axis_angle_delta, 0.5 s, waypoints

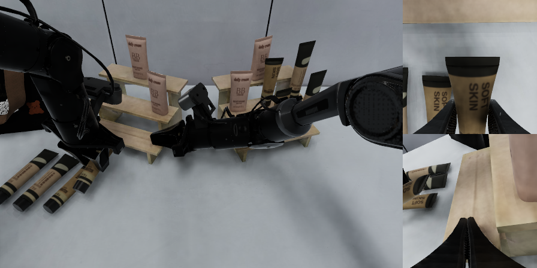R 435 68 54, 17 94 -29, 91 -26 -31, 0. L 366 170 62, 7 -3 -100, -37 -93 0, 27. Camera 29 -13 439, 74 -2 -68, -1 -100 1

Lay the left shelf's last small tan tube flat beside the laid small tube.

right position: -0.1 -0.4 -1.3; rotation: -0.94 0.26 -0.23 2.1
left position: -3.6 1.1 -4.8; rotation: 0.36 0.93 0.00 15.7; gripper: 2.0
